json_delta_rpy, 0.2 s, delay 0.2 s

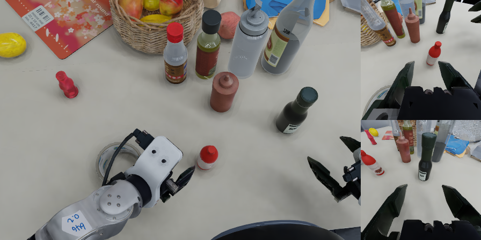R 245 -221 81, 83 35 -43, 39 -92 0, 69. L 261 36 89, 53 -64 -56, -78 -63 -1, 47. Camera 99 58 668, 37 -4 -93, -12 -99 0

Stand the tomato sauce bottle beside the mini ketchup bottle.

{"right": {"grip": 0.86}, "left": {"position": {"x": -5.0, "y": -2.8, "z": -2.9}, "rotation": {"roll": 0.4, "pitch": 0.4, "yaw": -0.1}}}
